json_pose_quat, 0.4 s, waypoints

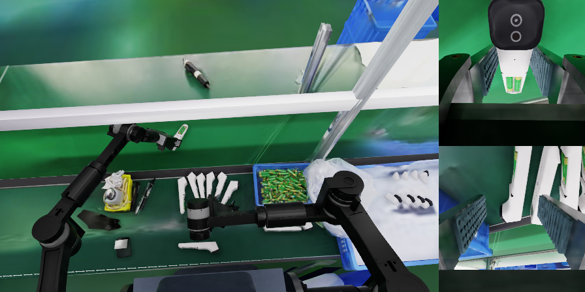R 375 -61 83, 50 -25 -83, 46 89 1, 54. L 689 144 29, 41 -24 -88, 51 86 0, 34. Camera 38 -20 1194, 46 -3 -89, -7 -100 -1
{"right": {"position": [0.375, -0.061, 0.083], "rotation": [0.288, 0.227, 0.928, -0.066], "gripper": 0.054}, "left": {"position": [0.689, 0.144, 0.029], "rotation": [0.234, 0.256, 0.935, -0.065], "gripper": 0.034}}

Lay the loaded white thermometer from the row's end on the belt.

{"right": {"rotation": [0.287, 0.227, 0.928, -0.066], "gripper": 0.056}, "left": {"position": [0.687, 0.141, 0.017], "rotation": [0.232, 0.255, 0.937, -0.065], "gripper": 0.023}}
